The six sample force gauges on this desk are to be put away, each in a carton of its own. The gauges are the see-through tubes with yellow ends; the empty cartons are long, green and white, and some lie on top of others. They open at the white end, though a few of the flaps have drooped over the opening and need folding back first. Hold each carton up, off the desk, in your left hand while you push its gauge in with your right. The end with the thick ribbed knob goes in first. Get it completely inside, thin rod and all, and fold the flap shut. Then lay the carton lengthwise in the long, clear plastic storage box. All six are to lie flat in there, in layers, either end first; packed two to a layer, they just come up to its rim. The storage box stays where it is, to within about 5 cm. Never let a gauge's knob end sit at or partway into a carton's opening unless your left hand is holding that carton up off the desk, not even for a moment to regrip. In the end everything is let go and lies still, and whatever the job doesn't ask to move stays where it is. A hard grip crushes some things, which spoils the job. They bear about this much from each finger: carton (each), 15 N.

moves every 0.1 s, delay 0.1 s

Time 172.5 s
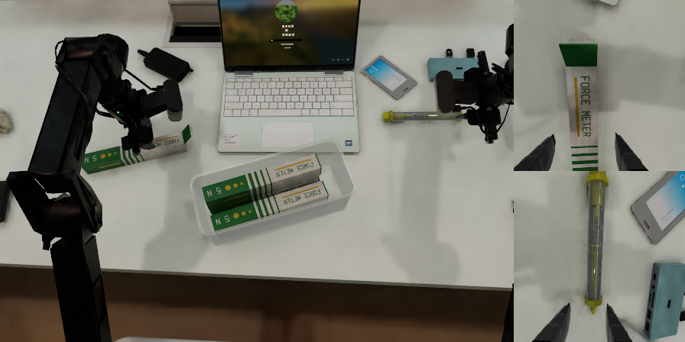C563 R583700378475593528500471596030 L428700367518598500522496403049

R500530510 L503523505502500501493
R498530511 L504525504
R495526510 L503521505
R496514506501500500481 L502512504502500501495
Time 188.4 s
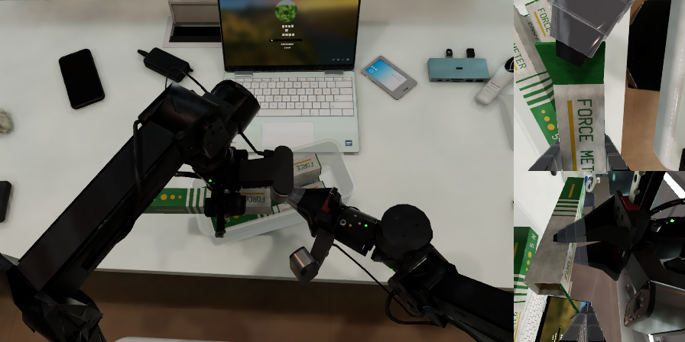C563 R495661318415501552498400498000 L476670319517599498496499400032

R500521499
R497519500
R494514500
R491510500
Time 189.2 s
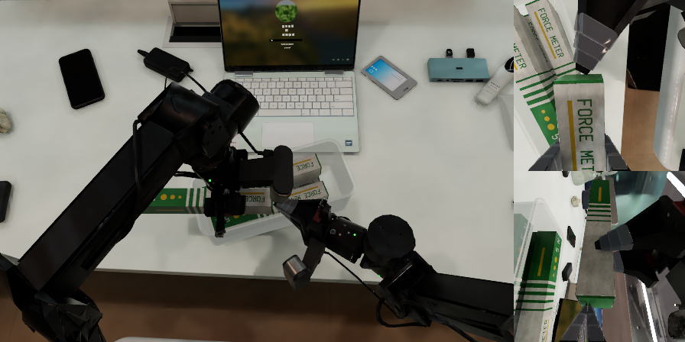C563 R492670319414502552498400499000 L476670319517599498496499400032

R512497500
R527495499500501500500
R525496499
R525499498499504500538 L506503505501498500500
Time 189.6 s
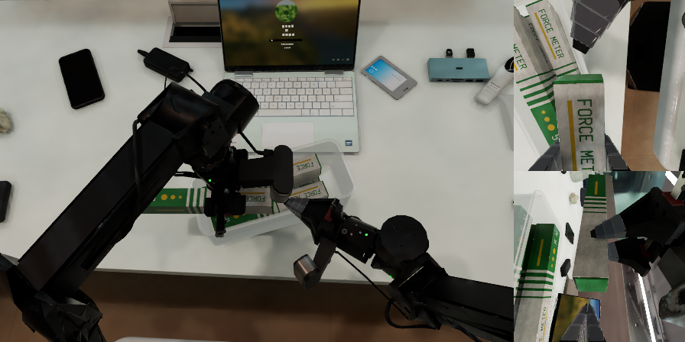C563 R498668318415500553499400498000 L477670319517598498496498400032

R531501498499507499538 L512507510501495500500
R538499499499509500528 L517509514500493501500
R525500500499506500508 L510506510500494501500
R525502500499507499500 L512507512501493501500
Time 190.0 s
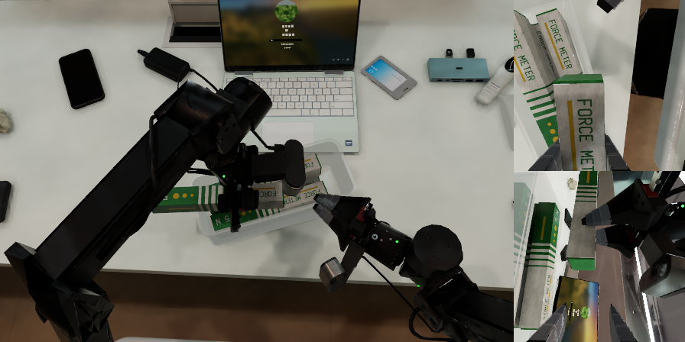C563 R509667317420500559499400498037 L482673322518598498501498400032

R531502499499510499500 L517509516501491501500
R539501499499513499500 L523513520501490501500
R525502500499509499500 L514509514500493501500
R525503500498509499500 L514507514501492501500
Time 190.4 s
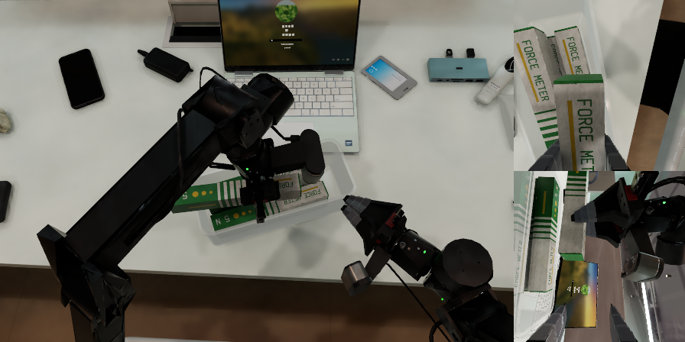C563 R521666316428500569498400498037 L489677327518598500511498401032

R530503500498510499500 L516506515501491501500
R532503500499511500500 L517509515500491501500
R526504500498509500500 L513508513500493502500
R521504500498507500500 L508505510500494502500
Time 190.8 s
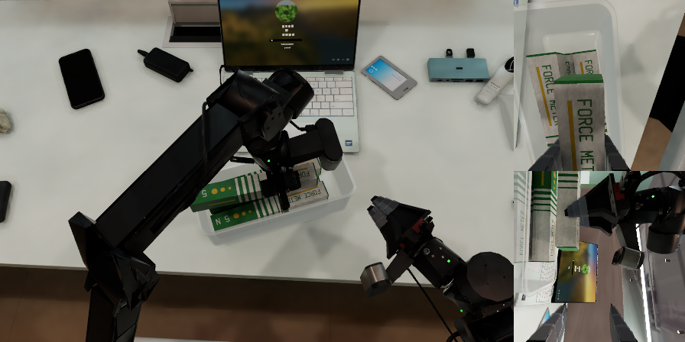C563 R531666315436500577498400498037 L496679332519598502520499402032

R518503500498506500500 L505503507500495502500
R514504500498505499500 L503503505500496502500
R511504500498504499500 L502503504500497502500
R510504501498503499500 L502503504
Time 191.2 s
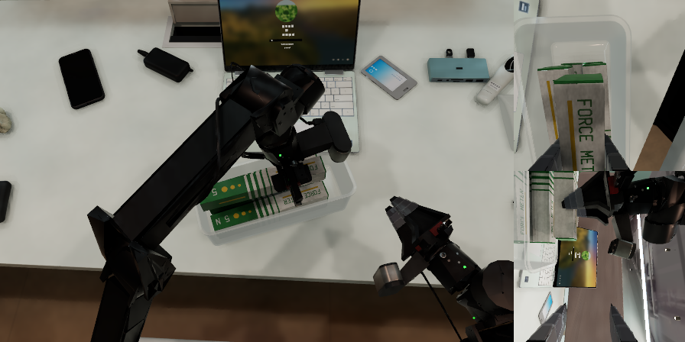C563 R536665315441500581498400498037 L499680334518598503524498403032

R509504501498503500500 L501502504501498501500
R508503500499502500500 L501502503501497501500
R508503500499502500500 L502502504501497501500
R506503500499502500500 L502501504
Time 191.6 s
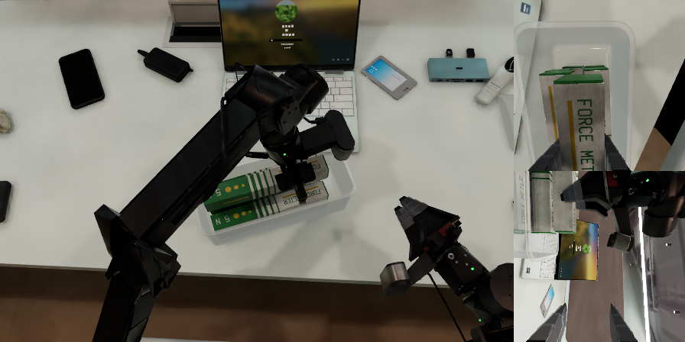C563 R540666315444500583498400498037 L500680335518598503526498403032

R503503500 L499502503
R501503500 L497501501
R501503500 L497501501
R500503501 L497501501
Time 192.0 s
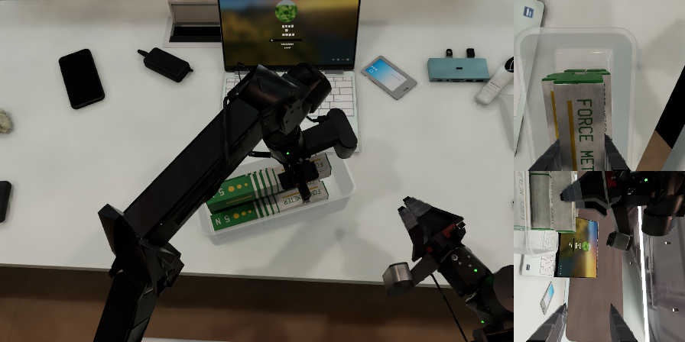C563 R541666314445499584498400498037 L501681336519598504526498404032

R500503501 L497501501
R500502501 L497501501
hold
hold
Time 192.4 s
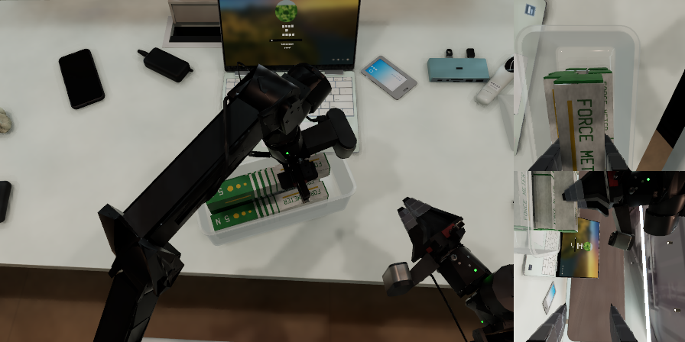C563 R541666315445500584498400499037 L501681336517598504527499404032

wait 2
L503507491
L506513482
L508515486502499499500
L507513496504499497500
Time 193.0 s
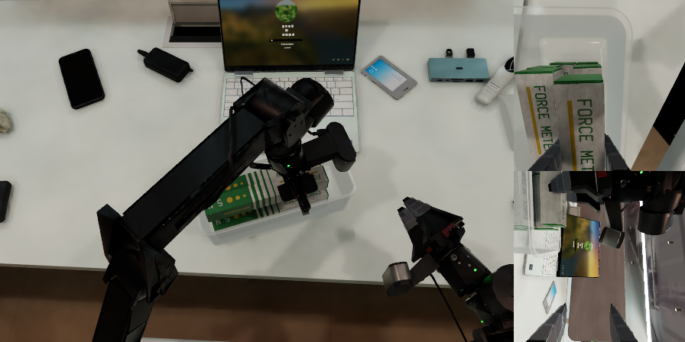C563 R541667315445501584498400500037 L501686330515599502527498404032

L503514504503499497500
L501514507503499498500
L502506505502500498514
L503499503502500498506
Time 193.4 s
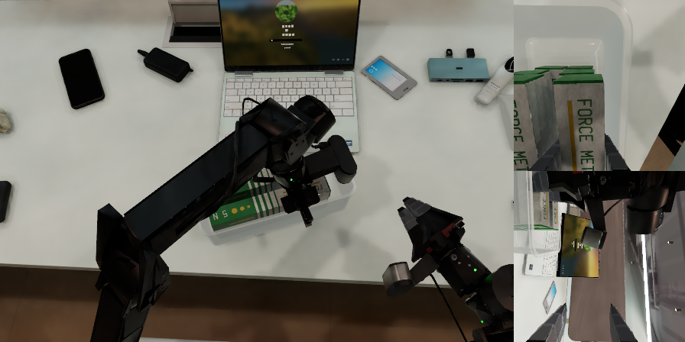C563 R541667315445501584498400500037 L501693330516599504528499404036

L502497502
L501497501
L501496501
L502496501
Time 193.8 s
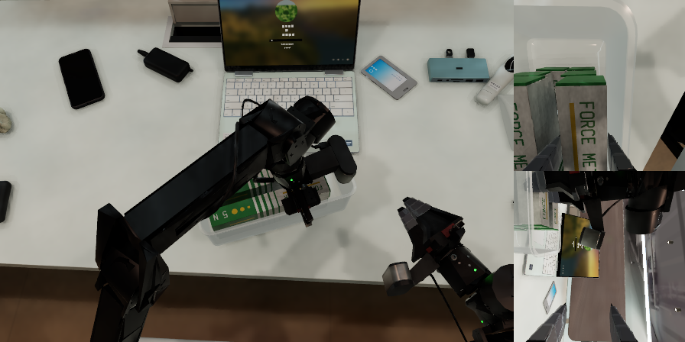C563 R541667315446501584498400500037 L501693331516599504528500404038

L502497501
hold
hold
L501486501
L501472501
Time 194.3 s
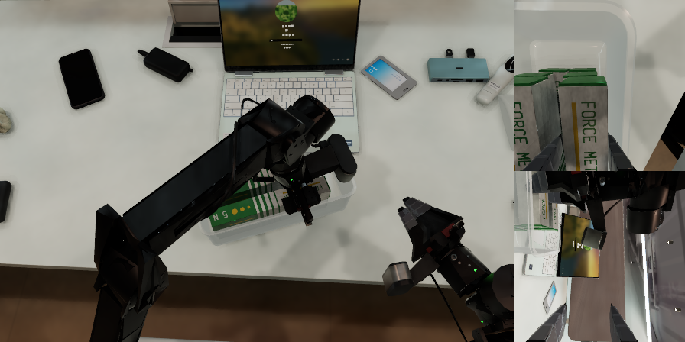C563 R541666315446501584498400499037 L502691331517598505528500404038

L493468499501502495500
L483474496500504492500
L474477492500506494500
L473479489500508497500
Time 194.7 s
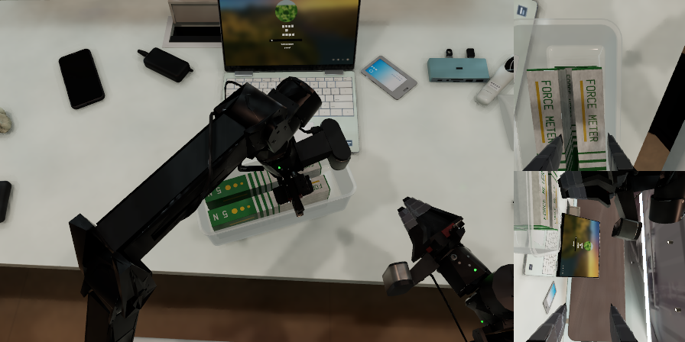C563 R541666315446501584498400499037 L497678331526596507526500403038

L471485484499509500500
L470487481498509502522
L471487482499509502522
L474489485499508501514
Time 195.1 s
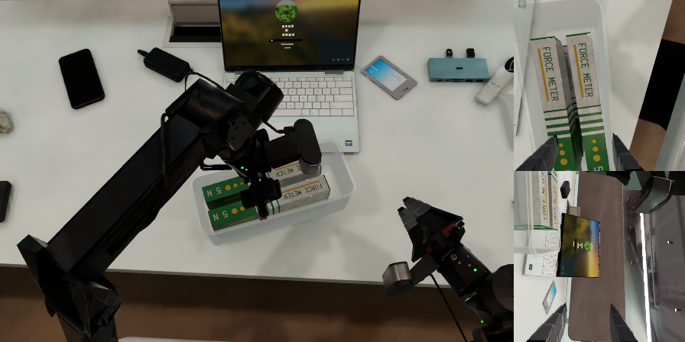C563 R541666315446501584498400499037 L487672327527596505517500401052

L480492487498507501500
L489497492498504501500
L491498492498503501500
L491498492498503501500
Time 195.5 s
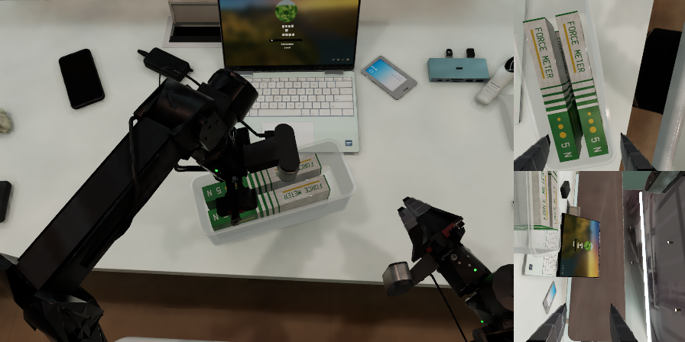C563 R541666315446501584498400499037 L481668323526596503510501401060

L489496492498503501500
L491498493498503501500
L492499494498503500500
L493499494
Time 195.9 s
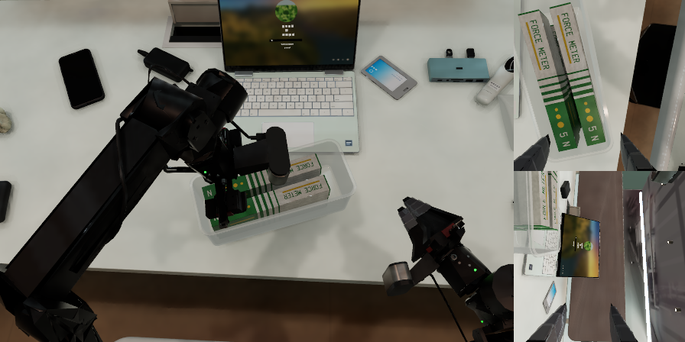C563 R541666315446501584498400499037 L477666321526597502507500400060

L494498495498502500500
L494498494
L496500495499502501500
L498500497
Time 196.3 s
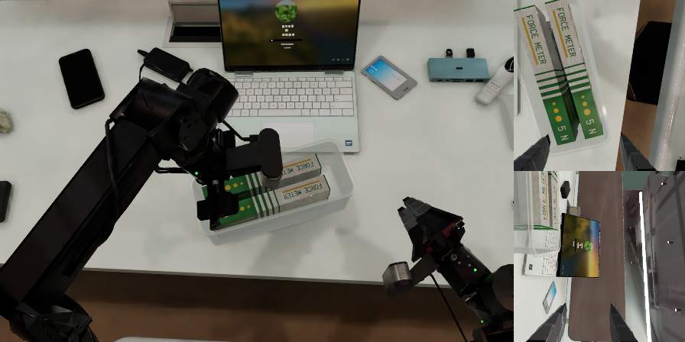C563 R541666315446501584498400499037 L475664320526597502506500400060

L499502498
L499503498
L499503499
L499503499
L499502499
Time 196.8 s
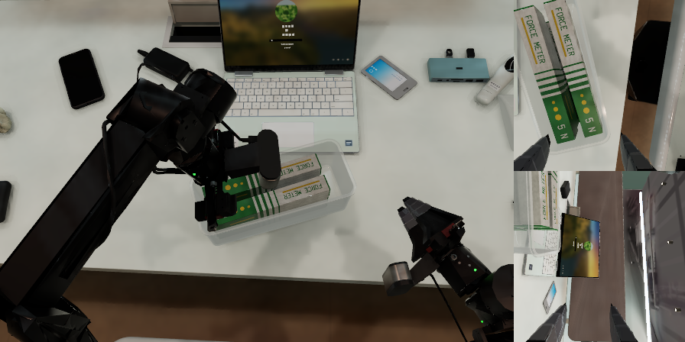C563 R541666315446501584498400499037 L475664320526597501505500400060

L500502499
hold
hold
hold
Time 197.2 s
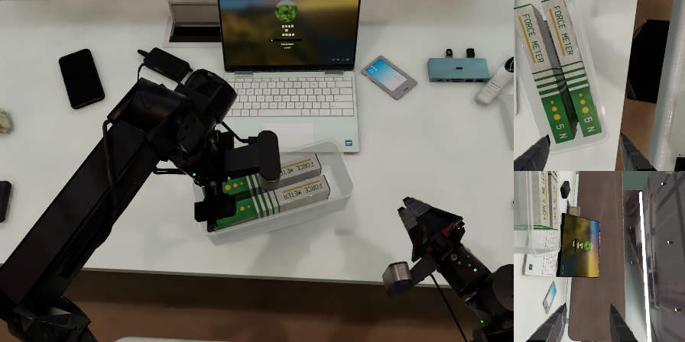C563 R541666315446501584498400499037 L475665320526597501505500400060

hold
hold
hold
hold
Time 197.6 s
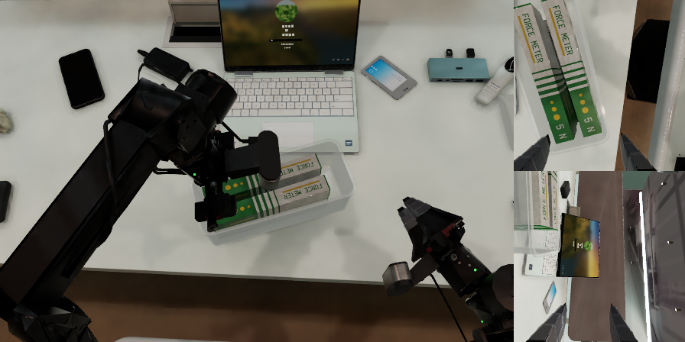C563 R541666315446501584498400499037 L475665320525597501505499400060

hold
hold
hold
hold
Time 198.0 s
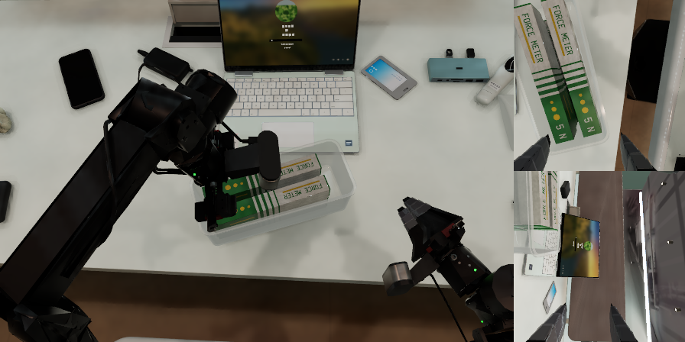C563 R541666315446501584498400499037 L475665320525597501505499400060

hold
hold
hold
hold
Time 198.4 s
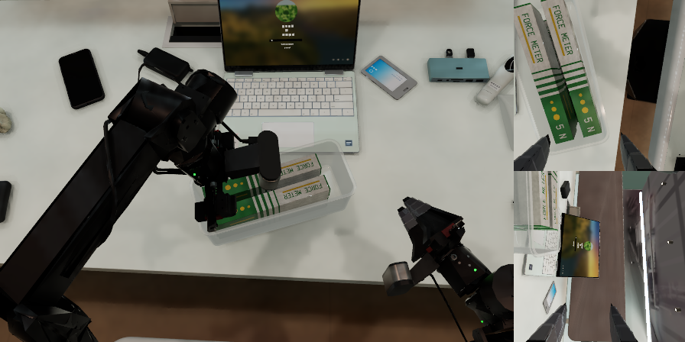C563 R541666315446501584498400499037 L475665320525597501505499400060

done
